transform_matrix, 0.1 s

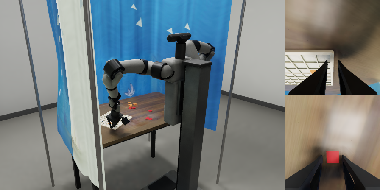R 220 -248 14, -6 34 -94, 98 18 0, 40. L 275 313 23, 24 9 -97, -35 94 0, 21. Camera -852 983 719, 72 -60 -34, -64 -77 0
right matrix: -0.166 0.984 -0.059 0.220 0.924 0.176 0.340 -0.248 0.345 0.002 -0.939 0.014; gripper: 0.040
left matrix: -0.905 -0.352 0.239 0.275 -0.341 0.936 0.088 0.313 -0.254 -0.002 -0.967 0.023; gripper: 0.021

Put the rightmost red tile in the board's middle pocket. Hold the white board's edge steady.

right gripper: 0.039
left matrix: -0.906 -0.351 0.238 0.275 -0.340 0.936 0.087 0.313 -0.253 -0.002 -0.967 0.023; gripper: 0.022
